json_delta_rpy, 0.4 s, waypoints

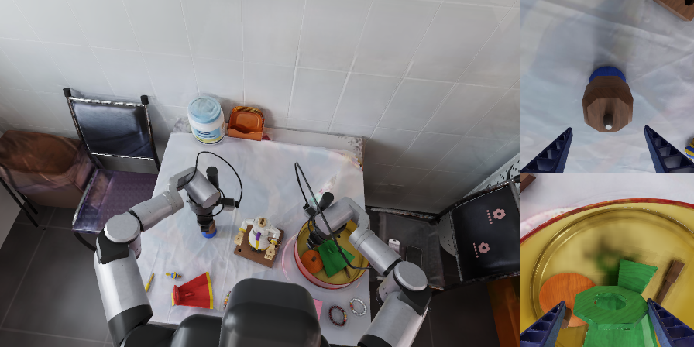R 436 -211 74, 7 6 -100, 64 -77 0, 78. L 449 224 114, 0 0 -100, -97 -26 0, 69. Camera 28 0 1264, 49 3 -87, 11 -99 2

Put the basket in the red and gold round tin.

{"right": {"position": {"x": -9.8, "y": 39.9, "z": 66.6}, "rotation": {"roll": 0.6, "pitch": -0.6, "yaw": 9.9}, "grip": 0.48}, "left": {"position": {"x": 0.0, "y": 0.1, "z": -0.1}, "rotation": {"roll": -0.1, "pitch": 0.0, "yaw": 0.1}, "grip": 0.68}}
